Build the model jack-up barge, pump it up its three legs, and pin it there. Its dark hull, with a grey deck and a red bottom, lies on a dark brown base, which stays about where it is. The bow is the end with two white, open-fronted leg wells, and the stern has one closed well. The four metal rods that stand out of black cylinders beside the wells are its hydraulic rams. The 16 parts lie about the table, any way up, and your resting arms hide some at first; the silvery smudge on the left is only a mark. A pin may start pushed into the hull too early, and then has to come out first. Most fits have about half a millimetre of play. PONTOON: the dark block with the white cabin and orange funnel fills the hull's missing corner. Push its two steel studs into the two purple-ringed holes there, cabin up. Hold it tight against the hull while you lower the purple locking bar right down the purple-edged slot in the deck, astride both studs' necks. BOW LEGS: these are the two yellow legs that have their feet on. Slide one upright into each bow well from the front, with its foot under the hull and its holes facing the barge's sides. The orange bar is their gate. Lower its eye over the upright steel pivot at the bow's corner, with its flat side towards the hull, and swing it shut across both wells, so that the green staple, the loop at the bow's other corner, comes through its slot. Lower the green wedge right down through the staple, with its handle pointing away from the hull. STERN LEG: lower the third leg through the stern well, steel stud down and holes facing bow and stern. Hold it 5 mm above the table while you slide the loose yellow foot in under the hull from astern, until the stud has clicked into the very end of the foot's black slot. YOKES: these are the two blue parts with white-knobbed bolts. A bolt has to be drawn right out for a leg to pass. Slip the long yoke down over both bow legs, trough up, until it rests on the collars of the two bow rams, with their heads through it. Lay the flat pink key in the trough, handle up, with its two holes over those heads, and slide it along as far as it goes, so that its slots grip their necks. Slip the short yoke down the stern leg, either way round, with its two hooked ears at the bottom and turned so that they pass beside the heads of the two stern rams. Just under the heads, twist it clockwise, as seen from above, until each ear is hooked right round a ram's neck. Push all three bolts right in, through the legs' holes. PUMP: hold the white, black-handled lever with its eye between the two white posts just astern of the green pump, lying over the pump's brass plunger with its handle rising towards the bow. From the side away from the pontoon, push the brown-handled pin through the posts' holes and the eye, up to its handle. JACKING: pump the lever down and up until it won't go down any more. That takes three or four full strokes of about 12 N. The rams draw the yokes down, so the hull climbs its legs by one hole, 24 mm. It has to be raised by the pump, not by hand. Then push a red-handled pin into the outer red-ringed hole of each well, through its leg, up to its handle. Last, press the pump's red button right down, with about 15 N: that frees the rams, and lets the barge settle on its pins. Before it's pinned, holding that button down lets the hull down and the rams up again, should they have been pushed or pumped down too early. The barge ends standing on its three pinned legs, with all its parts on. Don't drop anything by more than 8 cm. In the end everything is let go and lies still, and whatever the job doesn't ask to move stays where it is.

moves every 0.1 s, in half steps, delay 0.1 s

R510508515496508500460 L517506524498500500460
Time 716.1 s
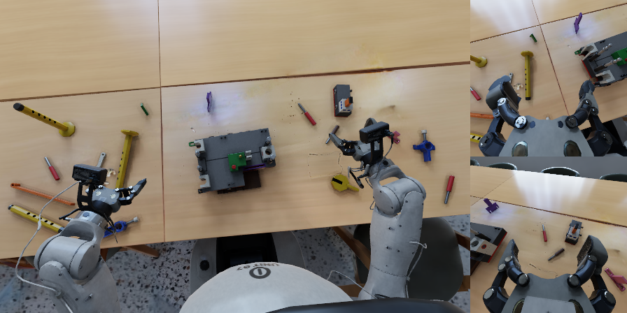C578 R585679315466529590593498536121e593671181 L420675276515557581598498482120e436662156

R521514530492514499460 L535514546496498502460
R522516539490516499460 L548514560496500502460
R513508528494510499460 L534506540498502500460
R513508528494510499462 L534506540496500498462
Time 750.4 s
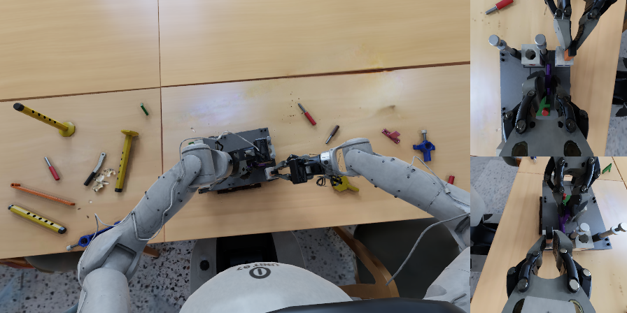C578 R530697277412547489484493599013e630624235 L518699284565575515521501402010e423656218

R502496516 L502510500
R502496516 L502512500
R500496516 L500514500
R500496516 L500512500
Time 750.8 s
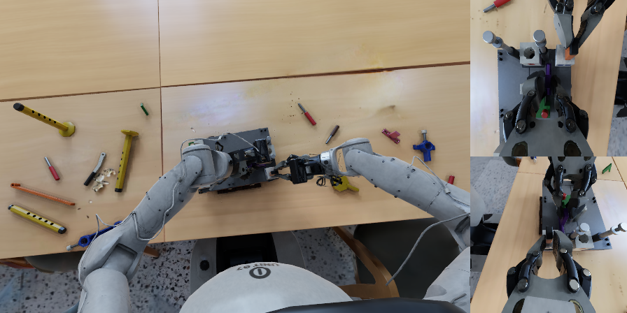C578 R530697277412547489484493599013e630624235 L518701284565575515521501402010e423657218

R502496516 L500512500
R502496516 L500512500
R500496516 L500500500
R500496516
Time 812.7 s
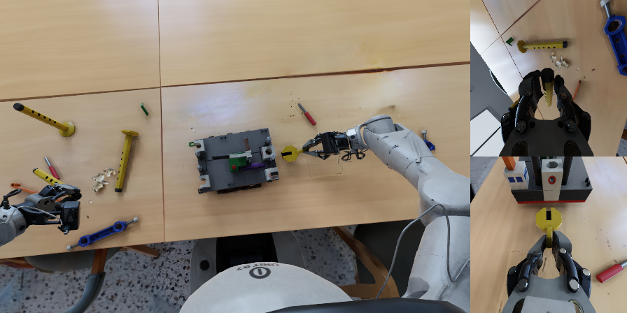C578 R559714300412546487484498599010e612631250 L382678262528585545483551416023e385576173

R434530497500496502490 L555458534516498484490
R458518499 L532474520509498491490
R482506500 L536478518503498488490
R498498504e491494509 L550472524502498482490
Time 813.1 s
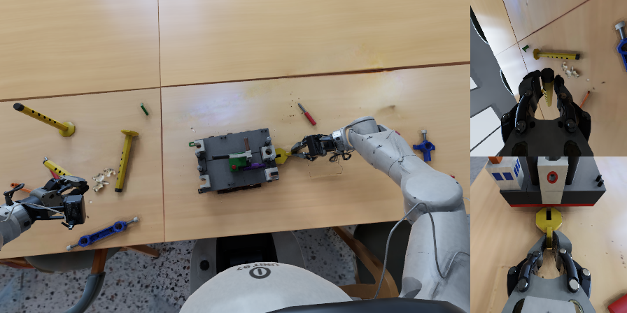C578 R550719299413547485482499598010e607634252 L391672267536578552489558419023e385576172

R498496504e491492509 L565468529504498480490
L542478519503500488490
R497494506 L545484515502500486490
R497494506 L558480519498498482490
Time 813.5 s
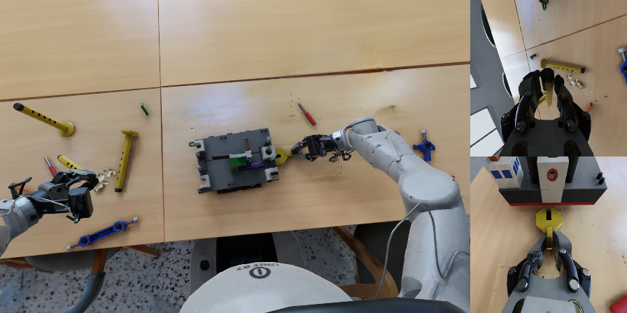C578 R550720299413547485482499598010e606633253 L401668272543573553497560420023e385577172

R498494504 L572478522498498478490
R498494502 L546484517500500486490
R496494504 L547486515499500488490e497504512
R498494504 L558482519500496482490e497506512
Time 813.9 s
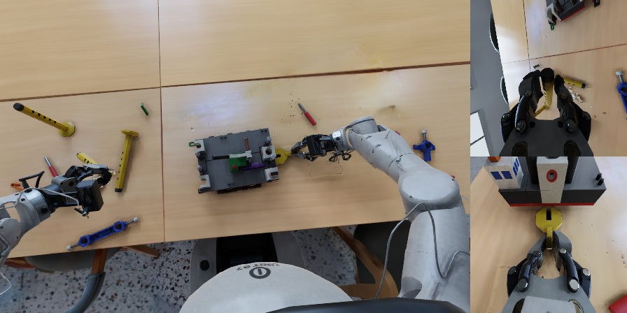C578 R550720299413546485482499598010e606633253 L412664275551567553506559419023e384580173

R498494504 L572482518498498478490
R498494504 L549490512498500486490
R498496504 L549486513500500486490
R498496504e493492509 L561482517498498482490
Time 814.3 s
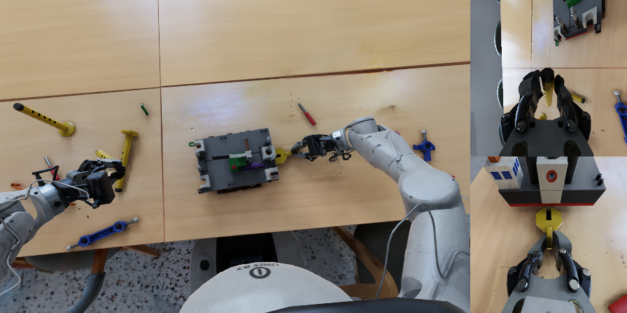C578 R550720299413547485482499598010e606633253 L423661278558561553515557419023e383582175

R498496502e493492509 L574480518498498480490
R498496502 L549486513500500486490
R496494504 L549486513500500486490
R496494504 L560482519498498482490
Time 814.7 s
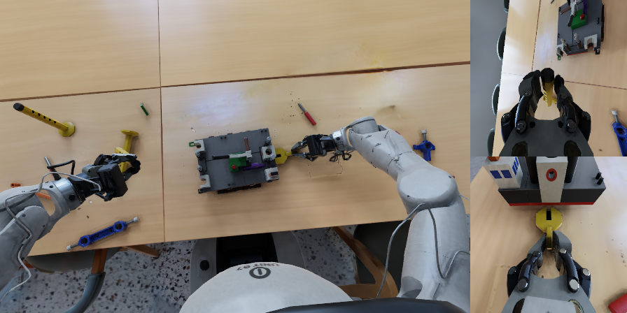C578 R550720299413547485482499598010e605632254 L435659281564555554523553419023e382587178

R498494504 L574478518498498478490
R498494504 L551484512500500486490
R498494504 L549486513502500486490
R496494502 L558482519500498482490
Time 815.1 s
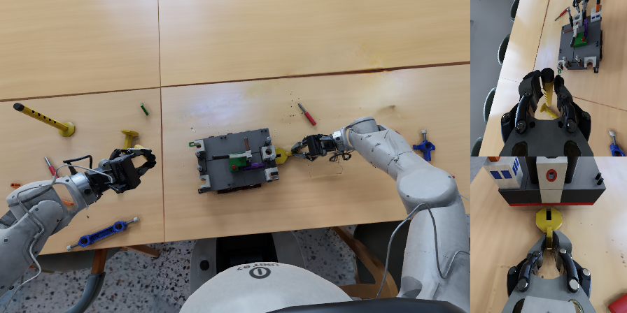C578 R550720299413547485482499598011e605632254 L446656284570547554530549418023e380593181

R496494502 L572478518498498478490
R498494504 L549484513500498486490
R498496504 L551484514500500486490
R498496504 L560480519500498480490
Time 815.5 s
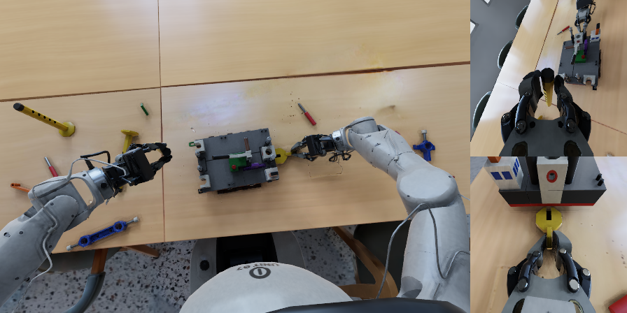C578 R550720299413547485482499598011e605632254 L457653287574539555537544418023e380600185

R498496502 L572476518501498476490
R498496504 L549486512500498486490
R498496504e491494507 L549486512498500486490
R498496502e491492507 L561482517498498482490
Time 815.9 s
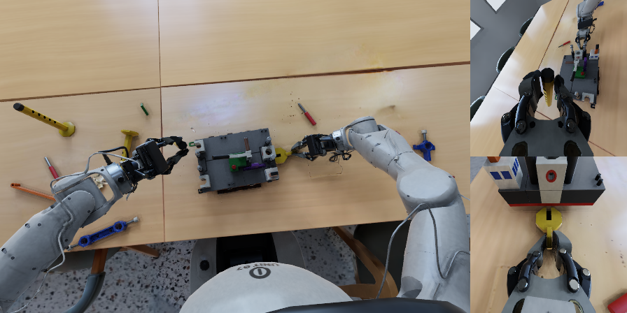C578 R550720299413546485483498598011e605632254 L469650291578530555543538418023e381608190

R498496502 L572478520498498478490
R498494502 L549484512500500484490e514550520
R496494502 L549486510500500484490e516552518
R496494502 L559490513498496482490
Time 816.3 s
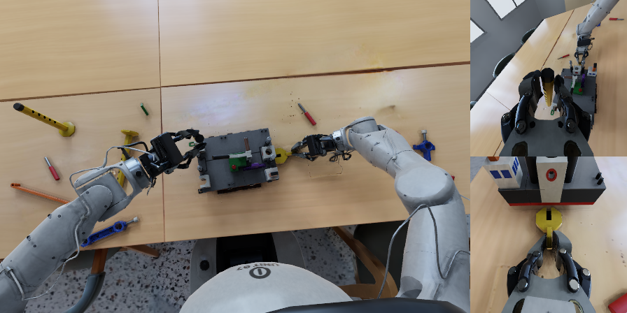C578 R550720299413547485482499598011e604632255 L481646294580521556549532419023e383618195

R496494504 L573486512496498477490
R496494504 L548492505498500486490
R498494504 L548494505493492489490
R498494504 L559494509489484491490
